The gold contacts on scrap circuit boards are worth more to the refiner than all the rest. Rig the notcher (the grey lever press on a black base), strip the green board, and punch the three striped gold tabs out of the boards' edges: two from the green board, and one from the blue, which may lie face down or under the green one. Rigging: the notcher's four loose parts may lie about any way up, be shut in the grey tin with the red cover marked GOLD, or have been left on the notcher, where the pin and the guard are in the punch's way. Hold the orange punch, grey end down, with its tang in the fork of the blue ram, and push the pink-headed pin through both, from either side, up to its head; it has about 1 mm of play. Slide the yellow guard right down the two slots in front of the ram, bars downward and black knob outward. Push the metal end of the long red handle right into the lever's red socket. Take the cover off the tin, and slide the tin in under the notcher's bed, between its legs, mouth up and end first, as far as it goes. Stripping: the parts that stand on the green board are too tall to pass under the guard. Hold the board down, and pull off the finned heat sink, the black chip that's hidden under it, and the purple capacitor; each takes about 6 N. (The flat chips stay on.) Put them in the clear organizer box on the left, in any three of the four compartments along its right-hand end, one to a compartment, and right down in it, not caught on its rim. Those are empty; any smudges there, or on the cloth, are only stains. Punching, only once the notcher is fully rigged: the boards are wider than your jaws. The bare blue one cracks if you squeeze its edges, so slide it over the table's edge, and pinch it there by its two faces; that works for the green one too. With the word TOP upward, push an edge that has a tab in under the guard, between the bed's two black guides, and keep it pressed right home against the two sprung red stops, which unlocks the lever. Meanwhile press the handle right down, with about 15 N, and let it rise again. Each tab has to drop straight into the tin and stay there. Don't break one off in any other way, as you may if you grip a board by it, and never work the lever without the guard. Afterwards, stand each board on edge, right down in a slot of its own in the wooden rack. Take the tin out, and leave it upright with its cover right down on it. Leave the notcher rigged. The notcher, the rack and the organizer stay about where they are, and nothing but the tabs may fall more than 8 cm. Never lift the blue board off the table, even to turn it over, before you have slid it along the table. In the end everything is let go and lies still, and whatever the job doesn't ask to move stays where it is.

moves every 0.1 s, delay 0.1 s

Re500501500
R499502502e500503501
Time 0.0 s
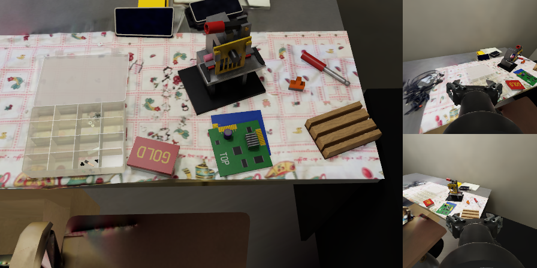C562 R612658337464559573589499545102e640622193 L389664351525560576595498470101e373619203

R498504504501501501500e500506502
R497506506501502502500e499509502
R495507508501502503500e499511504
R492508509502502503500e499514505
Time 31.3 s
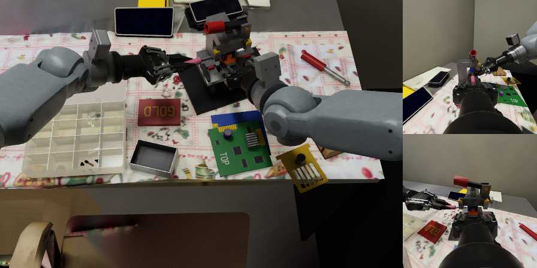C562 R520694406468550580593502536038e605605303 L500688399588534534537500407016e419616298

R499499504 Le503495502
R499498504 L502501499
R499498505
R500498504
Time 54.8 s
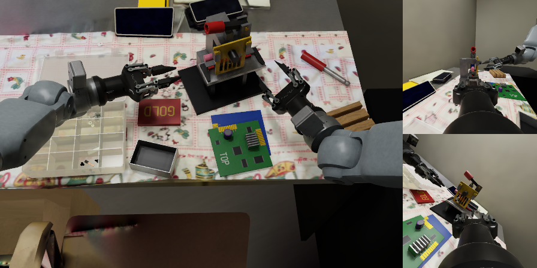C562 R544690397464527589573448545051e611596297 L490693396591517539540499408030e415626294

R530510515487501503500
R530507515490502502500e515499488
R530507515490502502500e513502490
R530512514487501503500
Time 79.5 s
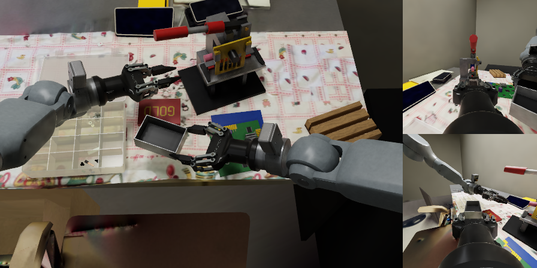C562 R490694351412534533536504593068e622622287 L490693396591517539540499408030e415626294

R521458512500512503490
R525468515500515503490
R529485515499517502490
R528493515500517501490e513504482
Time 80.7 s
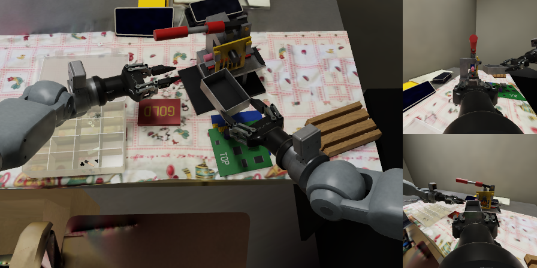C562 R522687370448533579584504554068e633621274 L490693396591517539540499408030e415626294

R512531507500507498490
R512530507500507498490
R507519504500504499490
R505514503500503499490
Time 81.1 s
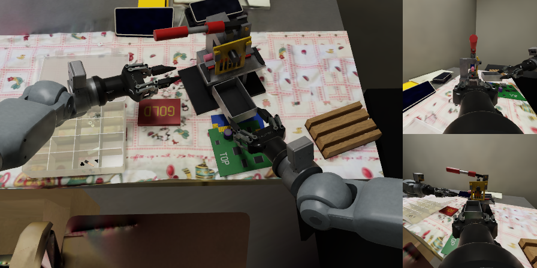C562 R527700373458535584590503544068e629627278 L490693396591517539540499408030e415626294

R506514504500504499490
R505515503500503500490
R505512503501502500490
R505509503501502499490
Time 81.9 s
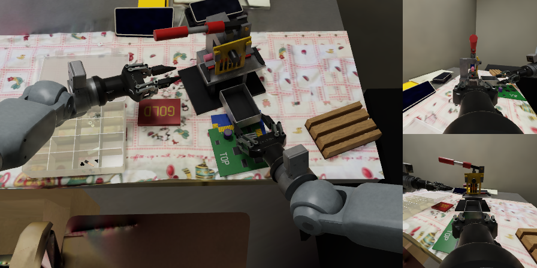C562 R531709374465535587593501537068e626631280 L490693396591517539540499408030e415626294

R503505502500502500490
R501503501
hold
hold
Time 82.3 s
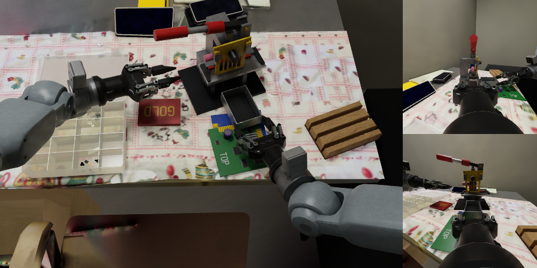C562 R532711375466536587593501536068e625632281 L490693396591517539540499408030e415626294

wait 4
R497500508500499499490
R494500516
R492498522
R492499523
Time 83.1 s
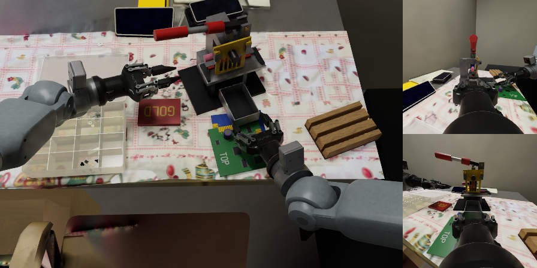C562 R531711378466536587593501536068e624633282 L490693396591517539540499408030e415626294

R492500524
R493499523
R496498515
R497499512
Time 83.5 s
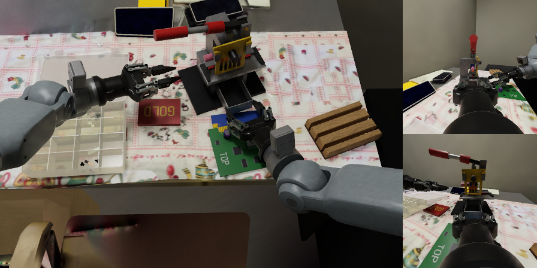C562 R527712387466536587593501536068e619634287 L490693396591517539540499408030e415626294

R496500512
R495499512
R497499510
R498500508
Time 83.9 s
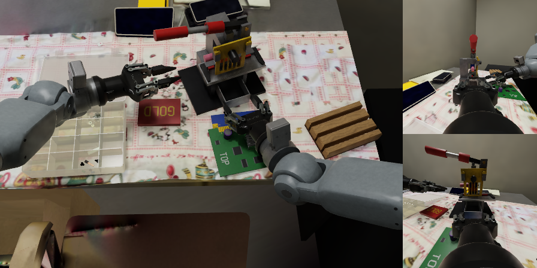C562 R526712391466536587593501536068e617635289 L490693396591517539540499408030e415626294

R498500507
R497500507
R497501506
R498502506
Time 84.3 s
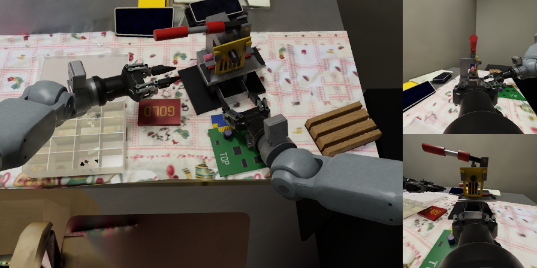C562 R524712394466536587593501536068e615635290 L490693396591517539540499408030e415626294

R499502504
R500501502
R500499502
R500499502501500500521
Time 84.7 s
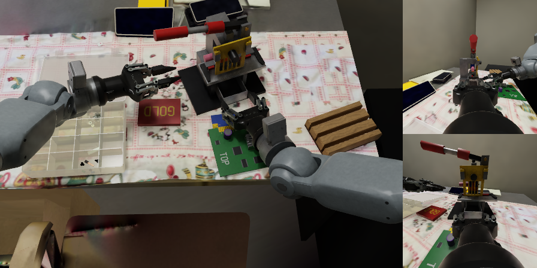C562 R524713395466536587593501536068e614636291 L490693396591517539540499408030e415626294

R500499502501500500521
R500499501500500499518
R500501500499500499506
hold
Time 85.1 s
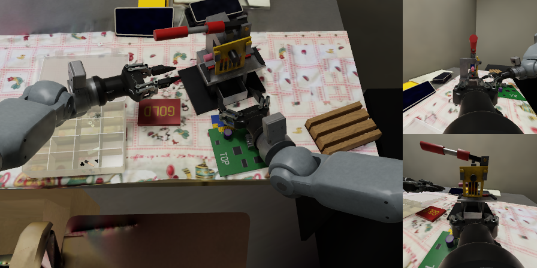C562 R524713395466535587593500536087e614636291 L490693396591517539540499408030e415626294

hold
hold
hold
hold
hold
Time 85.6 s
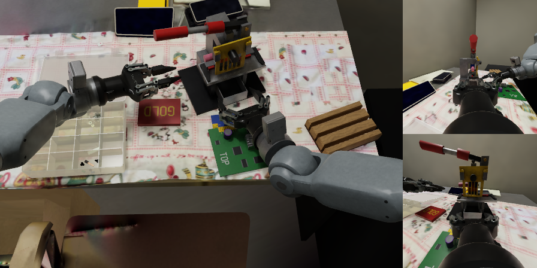C562 R524713395466536587593500536088e615636290 L490693396591517539540499408030e415625294

hold
R504498488 L504502496498497503508
R509495476 L508504492496495506508
R513495468500501500460 L517505482492495508506
R512494466500501500460 L522509477489493510500
R505497477499500501460 L517505481493496506500
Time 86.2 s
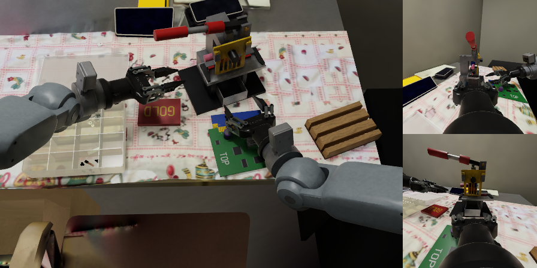C562 R527710386467536587594499535068e619634287 L493695394584529546549497413037e411615293

R505498476499500501460 L515505481494498505500
R507494470499501500470 L510510485493494507500
R508496465498502500484 L516503485494494507500
R505494464498501500495 L517506482493495507500
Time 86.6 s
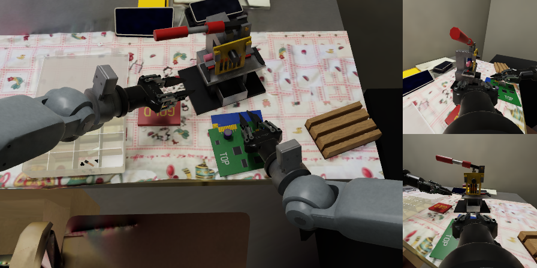C562 R530708377468536587594500535021e624632283 L497697389577540549555495417038e410605292

R506494463498501500500 L517506482492495507500
R507494463498502500500 L517506483492495508500
R506495463498502500500 L517506483493495508500
R505494462497502500500 L517505483493495507500
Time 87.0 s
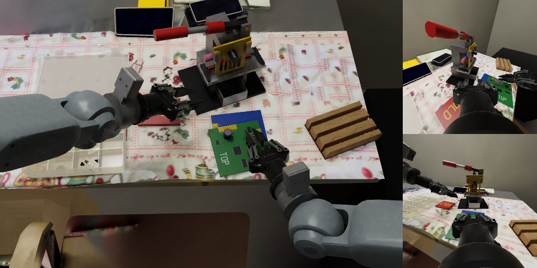C562 R532705362470538588595500532017e630630276 L503700382566555551565494424038e412596293

R506494462497502499500 L516506483493494507500
R506493463e512500481 L516505484493494508500
R506494463498501500500e512501481 L518504483493495508500
R508494463497502500500 L517503485493495507500e514494506
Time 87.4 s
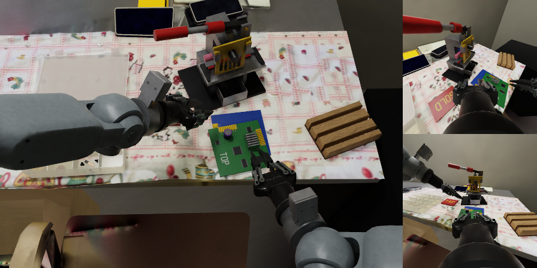C562 R534702349472540587595500530017e634629271 L507703377555567551572494431038e417590295

R505493463498502500500 L517504485493495507500e514496506
R506495463498502500500 L517503486493494507500
R506495462497502500500 L517503486493494507500
R501500475495506500500 L519504484493493509500
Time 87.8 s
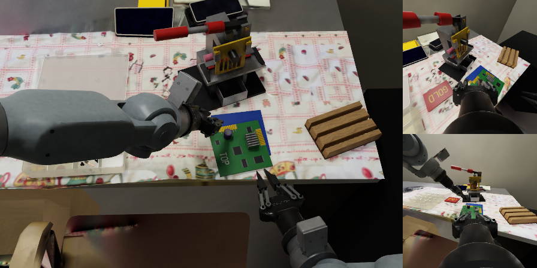C562 R537699333475542587596500527017e636629266 L513705370540579547579496439038e425588298

R492506487492508499500 L521506481491492511500
R485508508494505500500 L516502488494496506500e514508507
R485509525497503500500 L506497501e495513502
R490510535499504499500 L497501503
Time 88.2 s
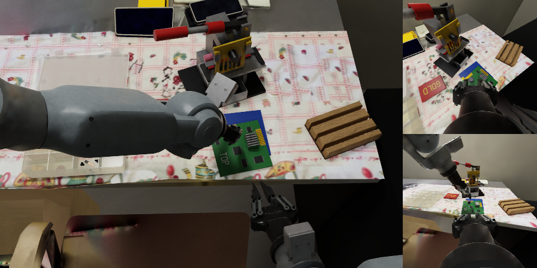C562 R534702330483551584598502519017e632633271 L520706364527587542584500446038e434587301

R490510536499504499500e483514516
R491510535499504499500e484514514
R494509527499503499500 Le492511500
R494510525499503499500 Le491512500
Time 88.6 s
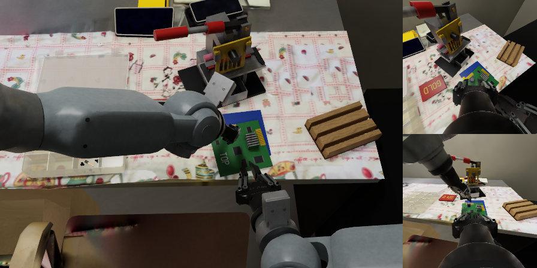C562 R529706343487553584599502514017e625638279 L519706364527587542584500446038e432589301

R494511526499503499500
R496506518
R501510510
R500516506499501500500
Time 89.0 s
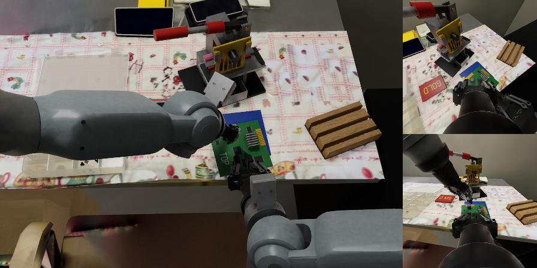C562 R526709351490554583599501511017e620640283 L520707364527587542585499447038e430592301

R501514504 Le494508499
R502512502 Le494509499
R502512500
R502511499
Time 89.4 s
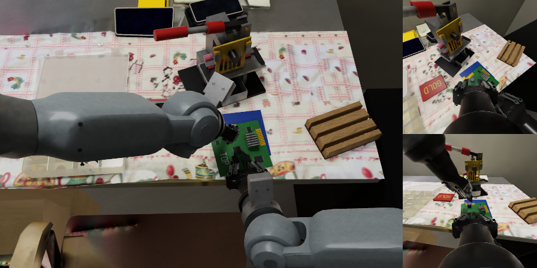C562 R526714353490555583599501511017e619642283 L519707364527587542585499447038e429594301

R502509500
R502508500
R502506500e500506496
R502506499e501507495
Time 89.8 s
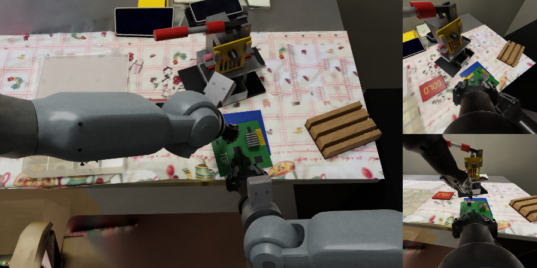C562 R526717353490555583599501511017e618643283 L519706364527587542585499447038e429594301

R502506498 Le496506500
R503507497 Le496506500
R504508497
R504508497
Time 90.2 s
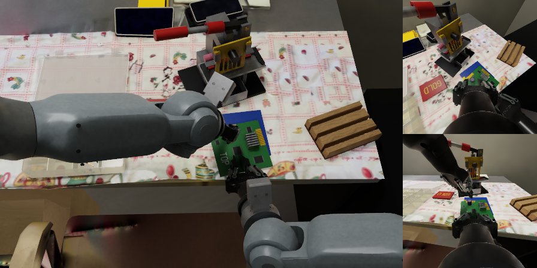C562 R526717352490554583599502511017e618645282 L519707364527587542585499447038e428596301

R504508497
R503507497
R503507497
R504508497
R504508497
R503507497
R504507497
R504509496 L500507501
R504510496 L501515502
R504509496 L501512501
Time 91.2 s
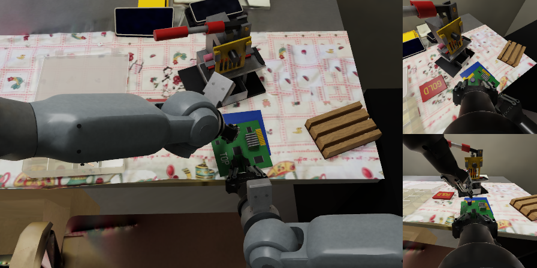C562 R526717352490554584599502511017e618645282 L519708365527586542585500447038e428597301

R504510495 L501511501
R504511495 L501510503
R504511495 L501511500
R504511495 L501508501e499511501
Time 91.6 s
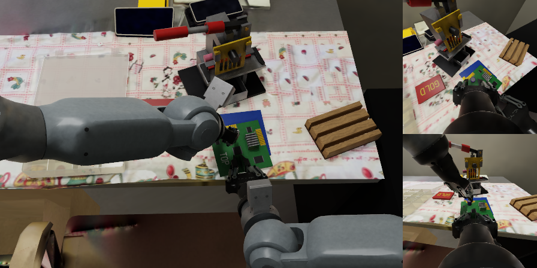C562 R526717352490553584599502511017e618645282 L519712366527586542585499447038e429600302

R504511495 L502507501e499511501
R504511495 L501506501
R504511494 L501505503
R504511494 L503506502
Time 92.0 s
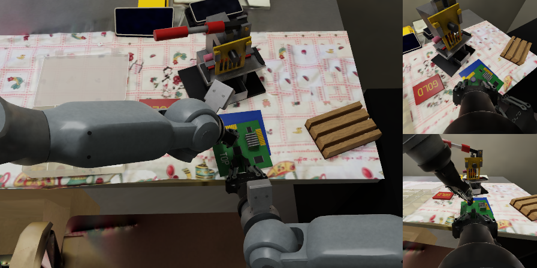C562 R526717352490553584599502511017e618645282 L520715366527587542585500447038e430603302

R504511495 L504507501
R504511495 L502504501
R504511494 L501502500
R504511494 L501501499500501500462
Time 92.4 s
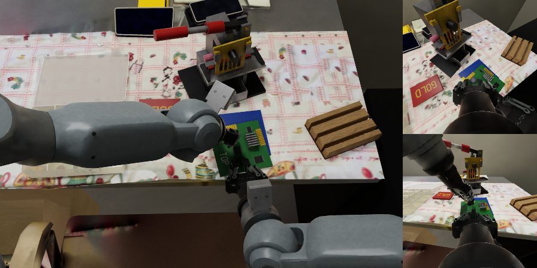C562 R526717352490553584599502511017e618645282 L520717367527586542585499447038e431604303

R504511494 L501501499500501500462
R504511494 L500501499500500500474
R504511495 L500501499500500500482
R504511494 L500501499500500500482
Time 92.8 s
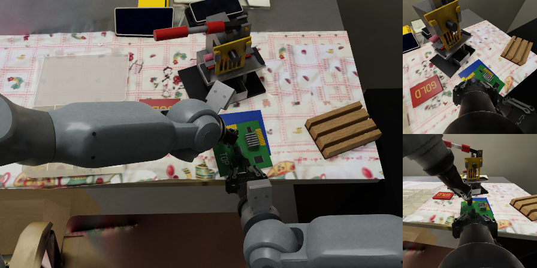C562 R526717352490553584599502511017e618645282 L521717367527586542585499447019e431604303

R504511494 L500501499500500500482
R504511494
R504511494
R504511494
R504511494
R504511494
R504511494
R504511494
R504511494
R504511494 L500497500
R504511494 L500493500
R504511494 L500490499
R505511495 L501489500
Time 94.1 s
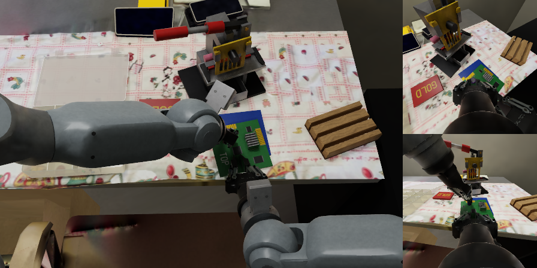C562 R526717352490553584599502511017e618645282 L520716367527586542585500447019e430603303

R505511494 L501485500
R505511494 L502481501
R505511495 L492474500500497499490
R505511495 L482470496500495499490
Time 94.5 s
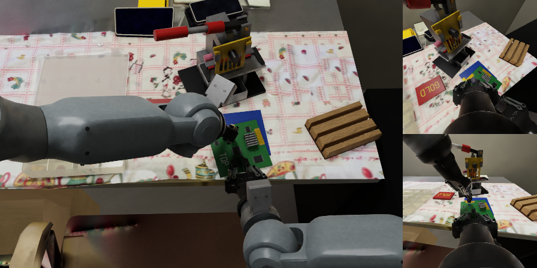C562 R526717352489553584599502511016e618645282 L520712366527587542584500446019e429601302

R505511494 L474479494501493499490
R505511494 L471492491501492499490
R505511495 L469499489500492499490
R505511495 L468498490500492499490
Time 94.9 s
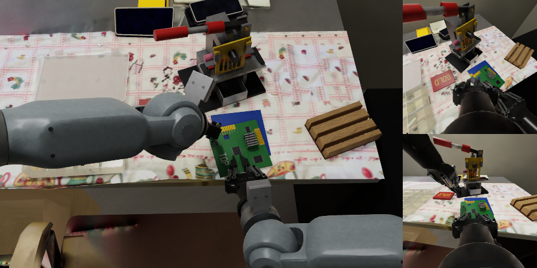C562 R526717352489553584599502511016e618645282 L508704364522586545590499457019e419596297

R505511494 L468498491500491499490
R505511494 L468498491500491500490
R505511495 L468497491500492500490
R505511495 L468497491501492499490
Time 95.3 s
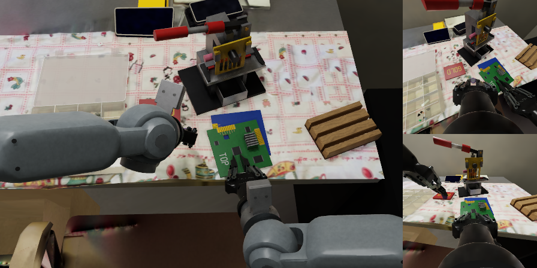C562 R526717352489553584599502511016e618645282 L493704360516586548595499469019e410596291

R505511494 L467498491501491499490
R505511494 L468498490500491500490
R505511495 L468497491500491500490
R505511495 L468497492500492499490
